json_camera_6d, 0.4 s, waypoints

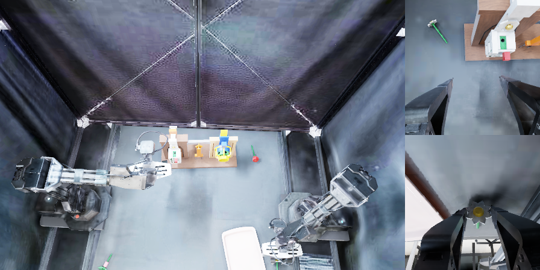R 304 515 1141, -2 71 70, 100 2 0, 28. L -185 120 1109, 2 -14 99, 100 -7 -4, 61. Camera 1267, 1 -44 -90
{"right": {"position": [0.304, 0.515, 1.141], "rotation": [0.018, -0.699, 0.715, 1.000, 0.023, -0.002], "gripper": 0.028}, "left": {"position": [-0.185, 0.120, 1.109], "rotation": [-0.078, -0.987, -0.139, 0.997, -0.074, -0.035], "gripper": 0.061}}

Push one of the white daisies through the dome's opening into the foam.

{"right": {"position": [0.286, 0.471, 1.097], "rotation": [0.143, -0.638, 0.757, 0.980, 0.196, -0.020], "gripper": 0.000}, "left": {"position": [-0.185, 0.121, 1.109], "rotation": [-0.083, -0.987, -0.137, 0.996, -0.078, -0.038], "gripper": 0.062}}
